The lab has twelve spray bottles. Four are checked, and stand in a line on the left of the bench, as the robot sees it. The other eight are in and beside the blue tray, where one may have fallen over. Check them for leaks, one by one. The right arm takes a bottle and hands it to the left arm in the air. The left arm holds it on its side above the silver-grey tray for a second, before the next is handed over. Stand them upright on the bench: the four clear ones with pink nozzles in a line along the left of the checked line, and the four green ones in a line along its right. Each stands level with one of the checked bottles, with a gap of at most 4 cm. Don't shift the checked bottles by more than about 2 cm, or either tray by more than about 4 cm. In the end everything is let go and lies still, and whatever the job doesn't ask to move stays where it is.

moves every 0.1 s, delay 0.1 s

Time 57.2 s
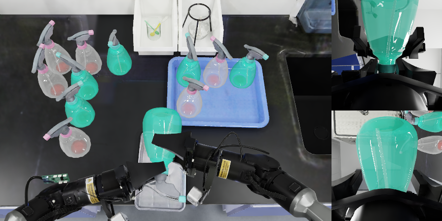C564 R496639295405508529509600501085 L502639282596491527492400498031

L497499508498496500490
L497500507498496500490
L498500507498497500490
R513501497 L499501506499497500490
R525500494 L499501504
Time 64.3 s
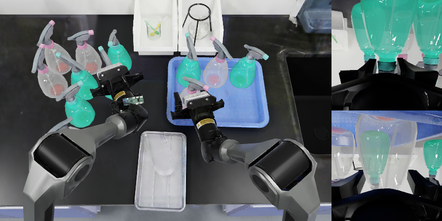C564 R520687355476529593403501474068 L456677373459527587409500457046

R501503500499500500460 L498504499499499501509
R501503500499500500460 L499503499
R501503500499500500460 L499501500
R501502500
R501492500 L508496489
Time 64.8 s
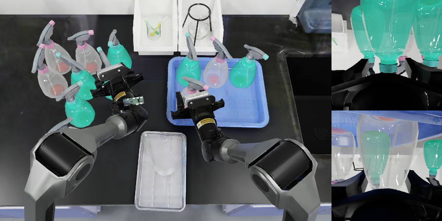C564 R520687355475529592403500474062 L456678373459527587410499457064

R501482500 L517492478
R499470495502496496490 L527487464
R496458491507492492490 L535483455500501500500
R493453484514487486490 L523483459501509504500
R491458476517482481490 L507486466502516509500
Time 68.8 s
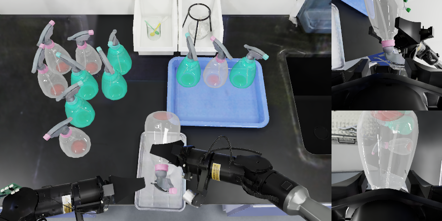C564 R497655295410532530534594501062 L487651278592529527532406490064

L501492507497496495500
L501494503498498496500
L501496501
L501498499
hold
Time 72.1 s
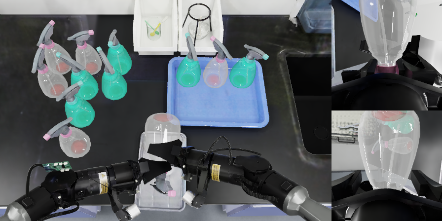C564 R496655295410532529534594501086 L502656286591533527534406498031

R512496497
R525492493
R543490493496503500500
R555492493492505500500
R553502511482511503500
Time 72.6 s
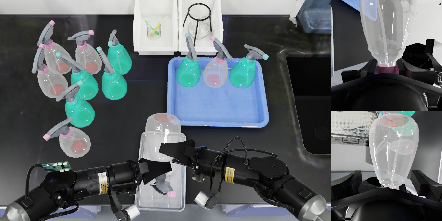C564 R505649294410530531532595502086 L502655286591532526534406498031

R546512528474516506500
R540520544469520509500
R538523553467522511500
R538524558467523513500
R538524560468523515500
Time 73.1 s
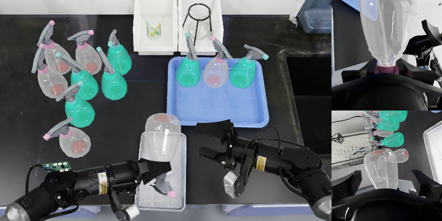C564 R524652307415534541519591464086 L502655286591532526534406498031

R540525560468523517500
R542524559469523518500
R544524558470523520500 L490495508498495497490
R546525556471523521500 L480490515496491494490
R548526554472523522500 L466483524493485490490
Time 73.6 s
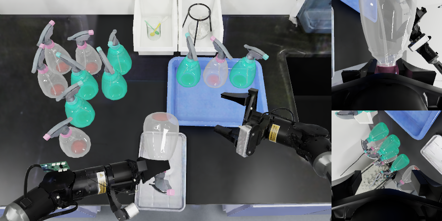C564 R539661328422536551490573433086 L500655288591531529532405500031

R549526552473523523500 L457479529491482488490
R550525550475523524500 L449477533490479486490
R551525549476522525500 L445477534489478484490
R551524549478522526500 L443477534488477483490
R551523549479522527500 L441477534488477483490
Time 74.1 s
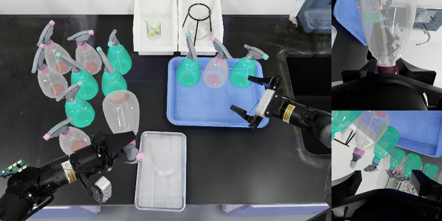C564 R561675351431536562448535422086 L478643303581517555506402520031

R546517546482521526500 L439478534487477483490
R541512543486519524500 L437476534488477482490
R533506535490515520500 L435478534488477481490
R528502528492513516500 L433480534487477480490
R517497516496508511500 L431487535486477479490
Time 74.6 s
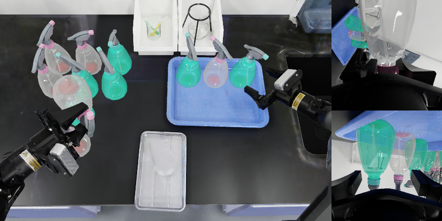C564 R576684366437533571426503433086 L456634315564510576478408531031

R509493508499505506500 L429493536485478477490
R504490502501503503500 L429503537484479476490
R503489501502502502500 L430510536484480475490
R503489500502502502500 L435520535483481474490
R503488500502502502500 L439525534483482473490
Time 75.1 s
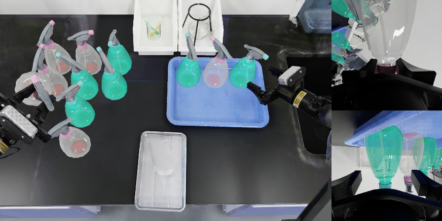C564 R578686369439532572423496436086 L427635329542513590439431539031

R502490500 L445532533484482472490
R501491499 L449537532484483472490
R500493498 L458545531485484472490
R499497498 L465550530486485473490
R498499498 L476550525488487476490
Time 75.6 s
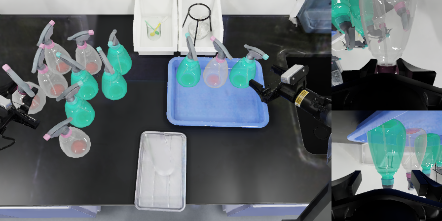C564 R579683370440530574422496438086 L409653341529523593411471535031

L487549520490490479490
L497540513493493484490
L502533509494495487490
L504517504498498494490
L506505502
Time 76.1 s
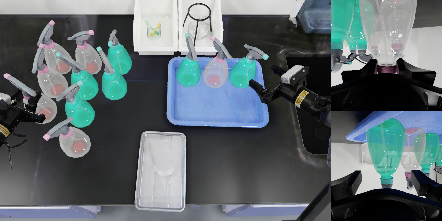C564 R579683369440530574422496438086 L404671346522529593403500523031

L507497501502502502490
L508495500502503503490
L508495500502503503490
L508495500502503503490
L507495500502503503490
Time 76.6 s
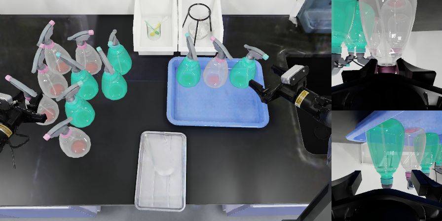C564 R579683369440530574422496438086 L405671347522529593403500523031

L505495500502502502490
L503495499
L502495499
L502496500
L501498500
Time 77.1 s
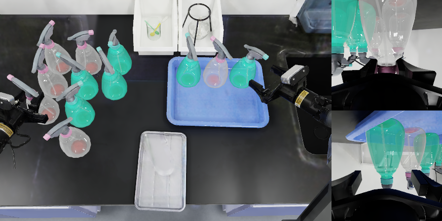C564 R579683369440530574422496438086 L405670347523529593403498524031

hold
hold
hold
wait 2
R493502509501500500500 L500505500
R486505517503500500500 L500510500
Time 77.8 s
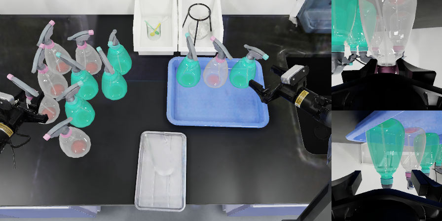C564 R579683370440530574422496438086 L406670347523528593403498524031

R482507525504500500500 L500515500
R480510529504500499500 L499519500
R483511528503501499500 L498518500
R486510526503501499500 L498516500
R491508521503501498500 L498512501
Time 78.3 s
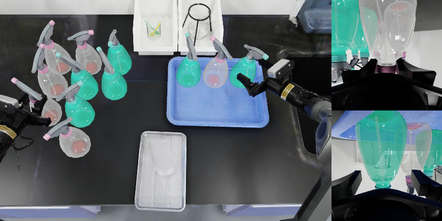C564 R570686379438525574423498437086 L406676346524528593403498526031

R494506517502501498500 L498510500
R497504512 L498507500
R499502510 L499505500
R501501507 L499504500
R502501505 L499503500
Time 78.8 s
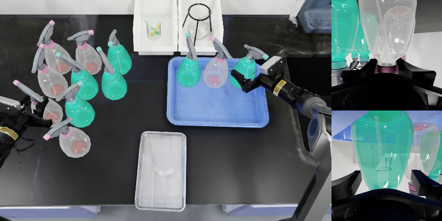C564 R567687383439525575423499437086 L406678347524528593403497525031

R503501504501501499460 L499502500500500498534
R503501504501501499460 L499502499500500498534
R502500504501500499460 L499502499500500499529
R502500503501500498460 L500502500500500499509
R502500502501500499460
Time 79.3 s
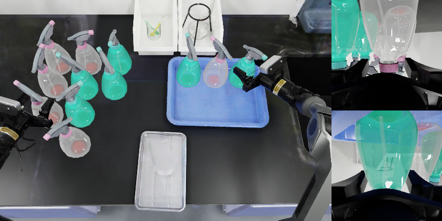C564 R567688384439524575422499437064 L406678347524528593403499526064

R501500500500500499460
hold
R500490500 L496496486
R500480500 L493492473
R500472488502499497490 L490484459499500502500
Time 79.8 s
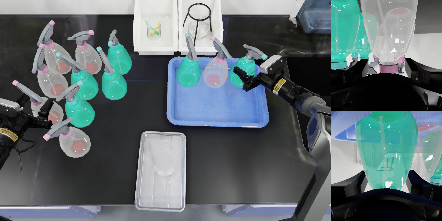C564 R568687384439525576422500437064 L405678345523528593403500525064

R500464476505497495490 L490476451499502504500
R495463456509494490490 L495461454500503511500
R491466442512492487490 L501451460501504516500
R477468435516489484490 L519445469504506522500
R465470433519487483490 L532444474507507524500
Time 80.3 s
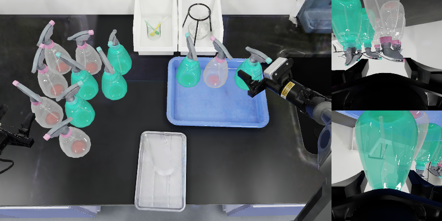C564 R566674371438526574427515434064 L402663327522528594405485526064

R453473436521486484490 L546452479512509525500
R445477439521485485490 L555462482514510524500
R441479442522484486490 L562477484516512522500
R441481445523484487490 L563487484518513520500
R440483445524483488490 L560494483519515518500
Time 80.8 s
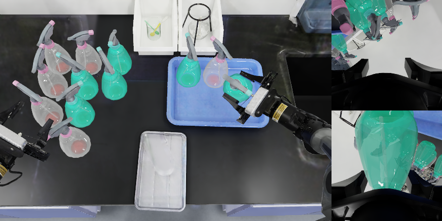C564 R547662346429521567450553431064 L427644317533518593425445537064

R441485446525483488490 L556496483520515516500
R442486446525482489490 L552498481520516514500
R444488446525482489490 L549500480519516513500
R447490447525482490490 L545502478518516512500
R449492448525482490490 L544503477518517511500
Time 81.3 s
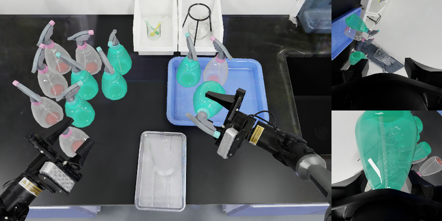C564 R522652324416512552481585450064 L456642304560503580458416534064

R452495449525483490490 L540505477517517511500
R454496449525483490490 L539506476517517511500
R460499454522485491490 L537507476516517511500
R465501460519487492490 L536508476516517511500
R472504469514490494490 L530510482513514511500
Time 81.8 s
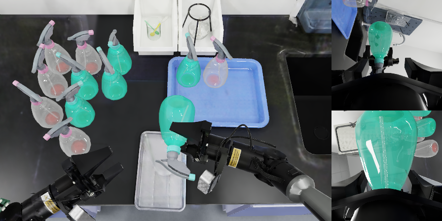C564 R503646302405507532503599488064 L476642287585494553485402513064

R478505476511492495490 L526513487510512510500
R486507488505496496490 L520514494506508508500
R493507497 L516513498503506507500
R496507502497500499490 L509511507499501505500
R497507504496500500490 L504509513495497503500
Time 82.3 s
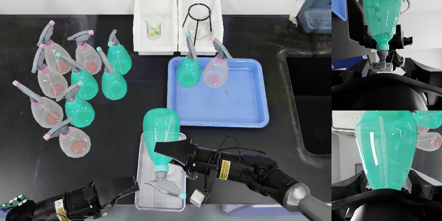C564 R497645293403508524509600504064 L487644274595495530498400491064

R497507504496500500490 L500507517494495502500
R497506503496500500490 L499506518493494501500
R497506503496500500490 L499505518493494501500
R498505502 L499505518493495501500
R499503501 L499504514494496500500
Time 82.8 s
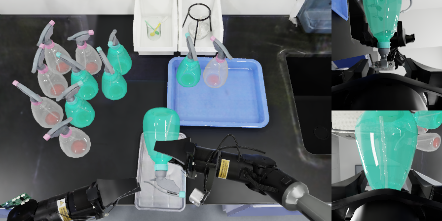C564 R496646294403509524509600502064 L487645276595497531500400493064

L500503508496497500500
L500501504
hold
hold
L500499498
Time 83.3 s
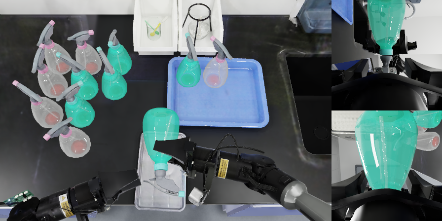C564 R496647294403509524509600500064 L487646279594499535500400497064

L500499498
L500499498
L501500498
L501500498
hold
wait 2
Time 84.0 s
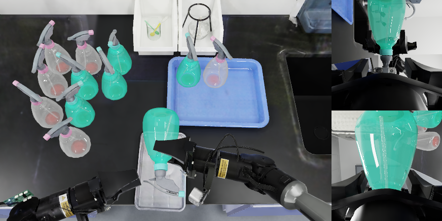C564 R496647294403509524509600500064 L487646279594499535500400497064

L509499502
L518498506500501499500
L524499513
L525500518
L523499517
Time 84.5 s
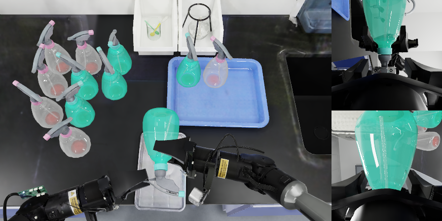C564 R496647294403509524509600500064 L493645279595498532499400497064

L521498513
L517498509
L513496505
L508495502
L506494500502501498500
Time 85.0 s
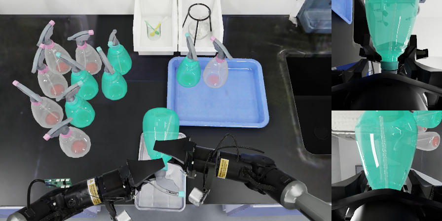C564 R496647294403509524509600500064 L500648285594501535501400500064

L503494498503501498460
L502493497503502498460
L501491495503502498460
L501495495502502499469
L501496495502502500470
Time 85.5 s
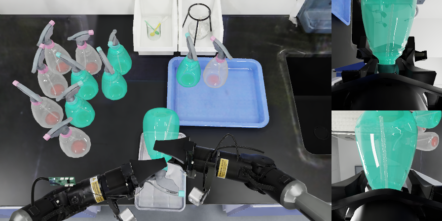C564 R496647295403509524510600500064 L501647286593500536500400500031

L500496495502502500470
L500497495
L500497495
L501497496
L501497497
L501498497
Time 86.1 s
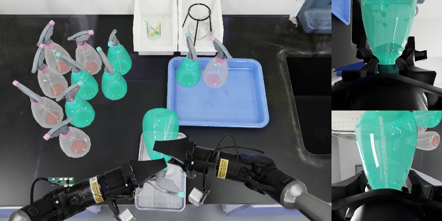C564 R496647294403509524509600500064 L501647286593500536500400500031

L501498497
L501498498
L501499498
L501498498
L501499498
L501499498
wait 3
R500501501500500500523
R500501501500500500523
R500501501500500500520
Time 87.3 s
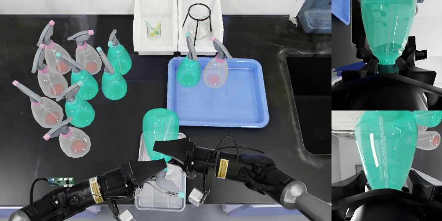C564 R496646294403509523509600500074 L502646285594500534500400498031

L497500505
R500502501 L496500507498497499490
R500502501 L497500507498497499490
R500502501 L498500505
R514501498 L498501505
R528500494 L498501504
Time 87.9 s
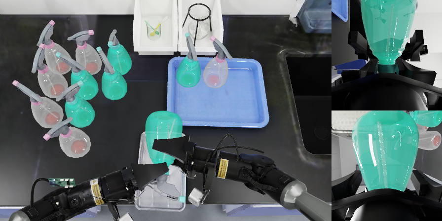C564 R496646294403508524508600501086 L502646284595499533500400497031

R544501493497503499500 L499501503
R553503492493505498500
R548509507484511501500
R539515523477515504500
R531521538471518508500
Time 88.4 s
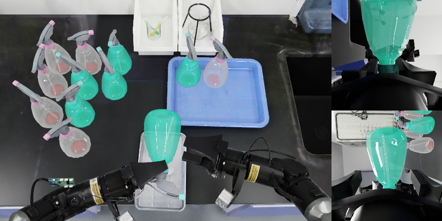C564 R513644295405508532506600494086 L502646285594499534499400498031

R529523546469520510500
R528527551468521512500
R528527554468521513500
R529528556468521514500
R530527557469521515500
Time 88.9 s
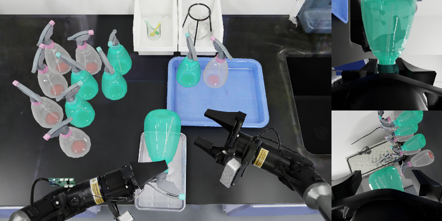C564 R524651313415510551486590458086 L502646285594499534499400498031

R530528556470521516500 L496500507496497497490
R530528556471521516500 L492500514493493494490
R530529555472520517500 L487500524488488490490
R530528554473520517500 L483499531484484486490
R529528553474520518500 L479499536482481483490
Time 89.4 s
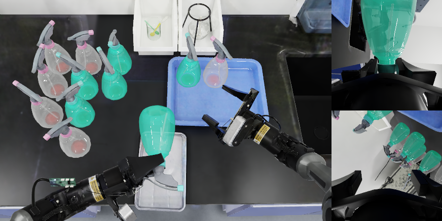C564 R537664338431518570450558436086 L499647291589496545491401510031

R529528552475520518500 L477499539481480481490
R528528552476520518500 L476500539482479480490
R528527551476519519500 L477499537482480480490
R524523546479518517500 L478500535483480480490
R521518540482516516500 L479500534484480480490
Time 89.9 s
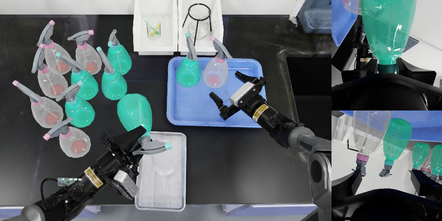C564 R547676357446528579423522440086 L489649307570494571463412529031

R515512531487513512500 L480499532486480479490
R511507525490510510500 L481497532487480478490
R506500515495505505500 L483498530488481478490
R501494506 L484499529489481479490
R499490501 L486500526490481479490
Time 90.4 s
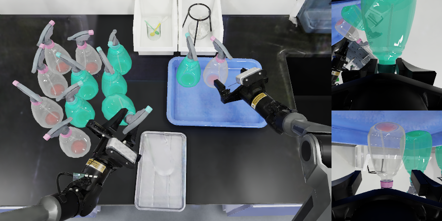C564 R553685369456536582412498453086 L477655324536502593427438529031

R498488499503498499500 L487501525491481479490
R498488499503498499500 L488502524491481479490
R498488499503498498500 L488503524492481480490
R498488499503499498500 L489505523492481480490
R498489499502499499500 L490507522492481480490
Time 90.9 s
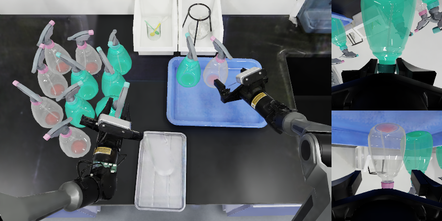C564 R553684369456536582412499453086 L467661335502513599406467506031

R499492499 L489509522492481481490
R499497499 L488511522492482481490
L488510521494484484490
L490508520495487486490
L494503518497492489490
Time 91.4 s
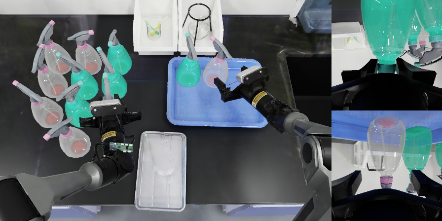C564 R553682369455535582412500452086 L459669342475529592403491476031

L498500516498495491490
L505494512501501496490
L510489509502505499490
L513486508503508501490
L513485508504509502490
